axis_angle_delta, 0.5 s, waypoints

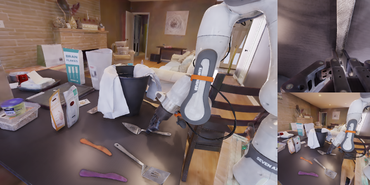R 437 18 19, 41 21 -88, -46 89 0, 13. Camera 159 507 480, 54 -74 -41, -79 -60 5

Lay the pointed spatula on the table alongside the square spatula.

position: -2.0 7.6 1.6; rotation: -0.18 0.13 -0.97 22.2; gripper: 0.0
